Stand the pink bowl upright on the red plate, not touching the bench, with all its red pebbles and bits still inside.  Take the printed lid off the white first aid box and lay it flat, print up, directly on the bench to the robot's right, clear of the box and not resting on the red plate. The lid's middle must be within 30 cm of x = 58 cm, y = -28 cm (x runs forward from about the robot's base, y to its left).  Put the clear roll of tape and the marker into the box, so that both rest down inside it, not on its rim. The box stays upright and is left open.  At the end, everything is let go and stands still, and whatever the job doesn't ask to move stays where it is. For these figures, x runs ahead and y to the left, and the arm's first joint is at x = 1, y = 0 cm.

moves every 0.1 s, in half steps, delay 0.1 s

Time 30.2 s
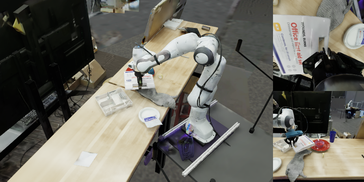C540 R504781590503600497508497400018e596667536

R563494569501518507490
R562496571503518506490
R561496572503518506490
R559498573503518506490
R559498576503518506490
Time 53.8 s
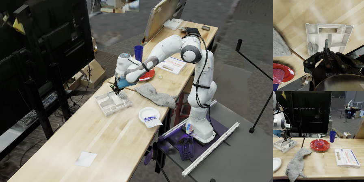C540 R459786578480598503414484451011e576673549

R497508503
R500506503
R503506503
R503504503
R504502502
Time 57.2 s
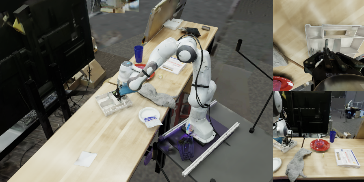C540 R462802578479598504414483453011e571676553

R489522500
R489518500
R489514500
R489512500
R489510500
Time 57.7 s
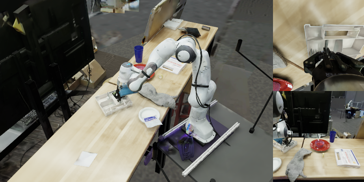C540 R461803578479598504414483453011e570677554

R489510500
R490510501
R490506501
R491502502
R493500501
R496498501
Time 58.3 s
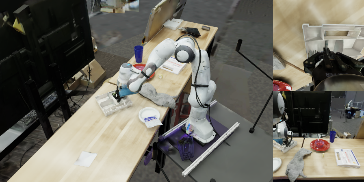C540 R461805578479598503414483453011e569678555

hold
hold
hold
hold
R503500500501500499514
R503500500500500500513
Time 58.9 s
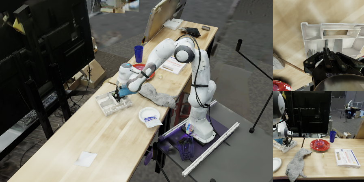C540 R460805578478598503414482453011e569678555

R503500500500500500513
R503500500500500500505
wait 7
R507478499
R511458498
R519430497
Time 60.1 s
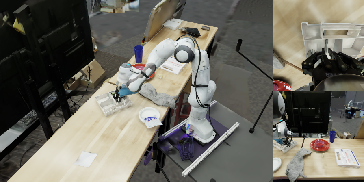C540 R460804578478598504414482453024e569677554

R527408494
R545408502499494496500
R560416513500492494500
R577436530500488494500
R586454541499488493500
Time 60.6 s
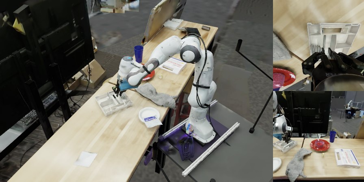C540 R463791580478597504414482452024e577673549

R591468547499486493500
R591474549499484493500
R590478551499484493500
R590480551499482493500
R588482552499482493500
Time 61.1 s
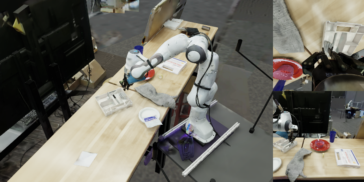C540 R477786591481598503417486447024e585670544

R587484551499482493500
R586486549497482494505
R583488549497480494505
R583488549497480494505
R583490549497480494500
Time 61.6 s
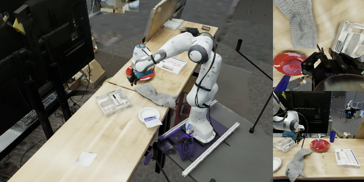C540 R492784604486599503421490439029e590669542

R580490549497480494500
R580492549497480494500
R577492549497480494500
R578494550497478494500
R578496550499478493500
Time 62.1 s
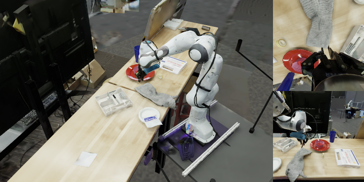C540 R506784615489599501427493432030e593668543

R578496553499478493500
R578496556499478493500
R580496557499478493500
R577496560500478492505
R575498561500480492505
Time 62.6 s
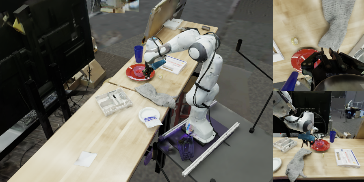C540 R520785627493600500434495425030e595668544

R571500563499480493500
R569502564499480493500
R569506567498480491500
R566508567498480491500
R543508550497484494500
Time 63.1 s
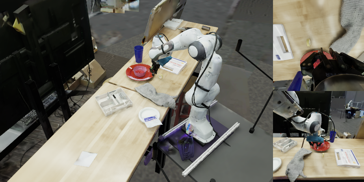C540 R535785638496600501441499419035e596668547

R538508547496486496500
R534508543496488496500
R535508541496488496500
R530506535496488496500
R523508531497490497500
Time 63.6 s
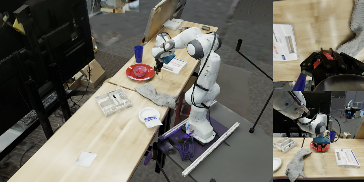C540 R543787645498600501445500417035e595669551

R519510526497490497500
R516510523499490496500
R514510525499492496500
R513510523499492499500
R512508525499492499500
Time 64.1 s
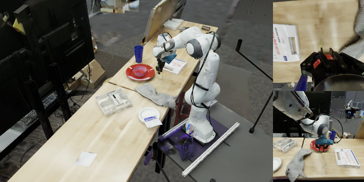C540 R546789648499600500446500416035e595670553

R512508525499492499500
R507506523499492499500
R505506520499492499500
R502504517500494500500
R499502514500494500500
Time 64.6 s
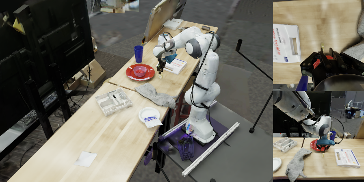C540 R548790650500600500447500415035e595670555

R501500513500494500500
R499500514500494500500
R499500514500494500500
R500500511
R498500507
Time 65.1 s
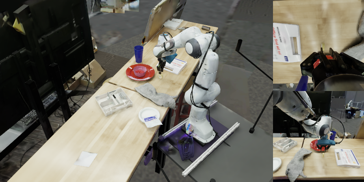C540 R549790651500600500449500414035e594670555

hold
hold
hold
R499498496
R502498496
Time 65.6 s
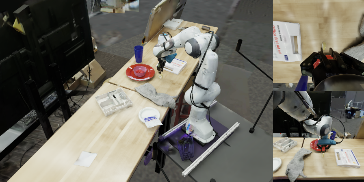C540 R548790652500600500450500414035e594671556

R502498496
R502498496
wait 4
R501520501
R503540503
R503552503
R501558504
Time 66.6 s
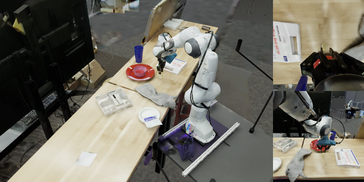C540 R549792652500600499450499414035e594671557

R498554507
R498548507
R498538507507500502500
R498530507507500502500
R500522506507500502500
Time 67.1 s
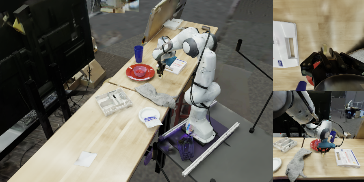C540 R549799652501600497450498414035e592672561

R498516504
R498512504
R498512504
R498512504
R498512504
R499510501504500502466
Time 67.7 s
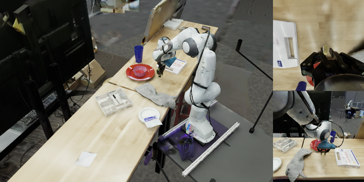C540 R549800652501600499450499413035e591673562

R499506501503500500466
R499502501500500500468
R499500501500502500477
R499500501500502500486
R499500501500502500486
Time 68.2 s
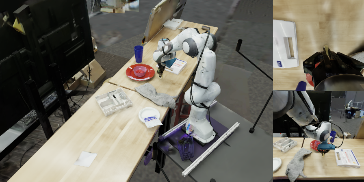C540 R549801652500600500450500413014e591673562

R499500501500502500486
hold
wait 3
R499478501
R499456501
R500428500
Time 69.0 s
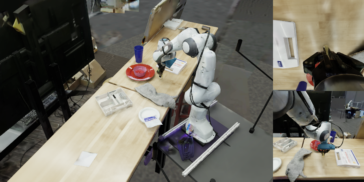C540 R549801653500600500449501414014e592673561

R502406496
R503410489
R506422486
R506450483
R506470483
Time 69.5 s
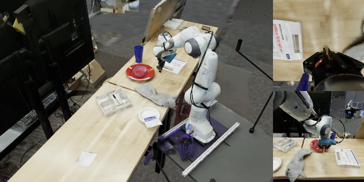C540 R548789654499600502449502414014e594671557

R508484485494498497490
R506488486494498497490
R506488486
R506488486
R505488490
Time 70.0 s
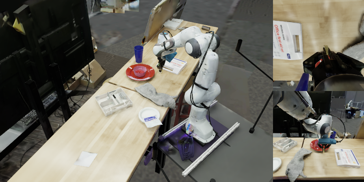C540 R548788653500600501449501414014e594670556

R503488494
R503492497
R501496499
hold
hold
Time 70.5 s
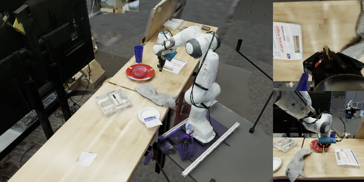C540 R548786652501600500450500414014e595670555

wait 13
R488486492501502501490
R475470485503502500490
R453460470504504499490
R437452458507506499490
R426452449509508498490
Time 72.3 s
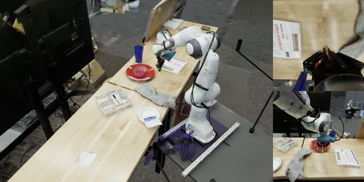C540 R545784650501600501451501413014e595670553

R423456443510508496490
R425464441510510496490
R428472442510510496490
R429476440510512496490
R430480442512512495490
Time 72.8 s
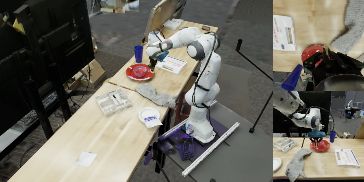C540 R528778641502600506449506414014e594669548

R430480442512512495490
R430482442512510495490
R429482443513512496490
R427482447513512496490
R424480450513512496490
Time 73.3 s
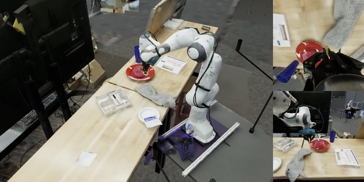C540 R514776630505599513447514416014e592669545

R422480450513512496490
R419484453513512496490
R416490452512512495490
R413494455510512496490
R411498456510512496490
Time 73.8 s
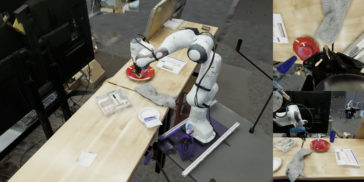C540 R500774619508597521445522420014e589669544

R410498458510512496490
R408500456512512495490
R407500455512512495490
R407500455511512498490
R407502455511512498490
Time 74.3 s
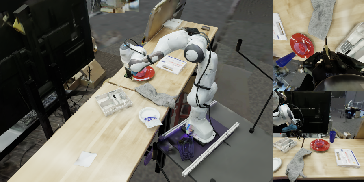C540 R485774610511595528443529423014e582671547

R407502455510512496490
R406504453510512496490
R403506453510512496490
R403510453509512498490
R403510453509512498490
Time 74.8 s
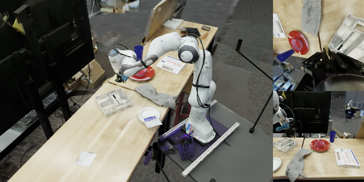C540 R470774600515593535441536428014e572675551

R403512453509512498490
R403514453510512499490
R402518452510512499490
R403520450507512499490
R406524453507512499490
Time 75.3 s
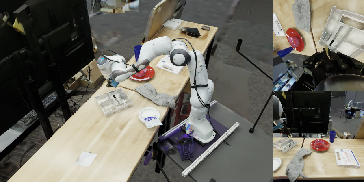C540 R455776590517590541440542432014e559683552

R411526459507512499490
R429522470504510499490
R440526479503510500490
R451524485503510500490
R459522488503508500490
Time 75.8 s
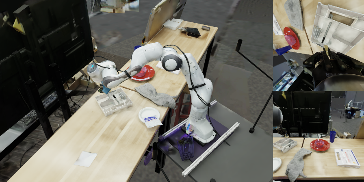C540 R443781583520588544439546435014e547693552

R464520487503508500490
R469516487501508501490
R475512490501508501490
R479512495501508501490
R483514496501508501490
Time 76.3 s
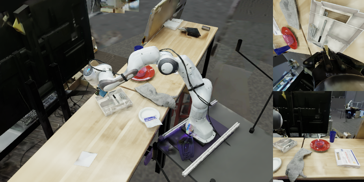C540 R438784580521587544439547436014e542699551

R486518497501506501490
R489516497503506500490
R490512498501506501490
R493506498501506501490
R494502500501506501490
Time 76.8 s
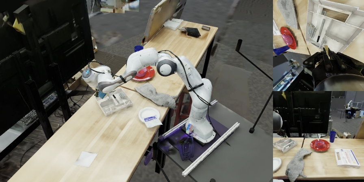C540 R437787580521587545439547437014e540701550

R494500500501506501490
R494498500501506501490
R496500498
hold
hold
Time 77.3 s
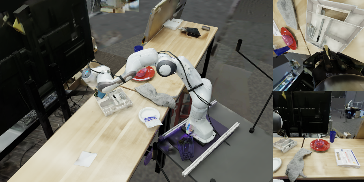C540 R436787580521587545437547438014e539702550

hold
hold
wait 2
R500522500
R500540500
R500542500
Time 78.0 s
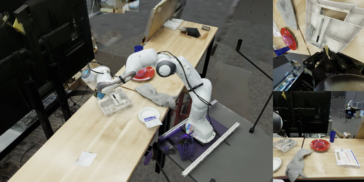C540 R436788580522587545437548439014e538703550

R499548501
R496544501
R493542501
R493534501
R494530500500498506490
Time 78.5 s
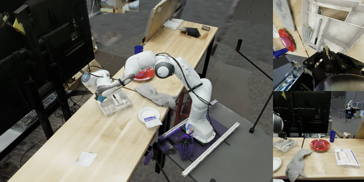C540 R437795580524586545437549440014e537706551

R494526500500498506490
R494526500500498506490
R494524500500496506490
R496524501500496506490
R497524500500496506490
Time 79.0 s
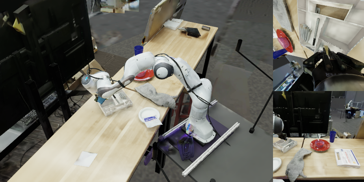C540 R436799580524586545437549440014e536707551

R497518500
R497514500
R497510500
R497508500
R497508500
R497508500
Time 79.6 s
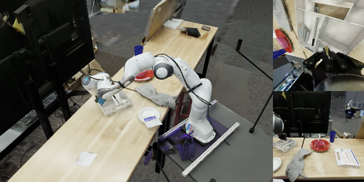C540 R436801580524586545437549440014e535708551

R497508500
R497508500
R497508500
R497508500
R500504500
R500500500
R500500500498498504514
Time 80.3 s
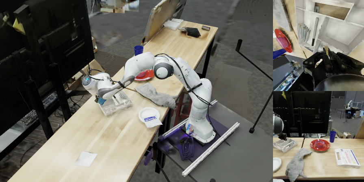C540 R436801580523586545437548440014e536707551

R500500500498498504512
R500500500497498503512
R504498502499500501505
R506496500
R506496500
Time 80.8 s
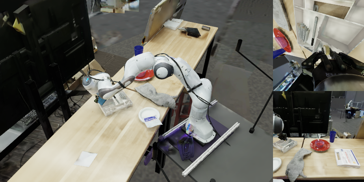C540 R435801580522587545436548439026e536707551

R504496499
R507494499
R507494499
R504496499
R503498497
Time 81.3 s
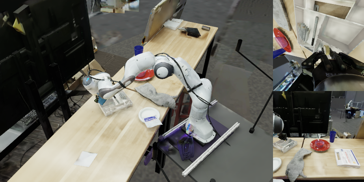C540 R436801580521587545436548439026e536706551

R496480484
R488462473
R485436465499500499507
R482416460499500499507
R487404468499500496528
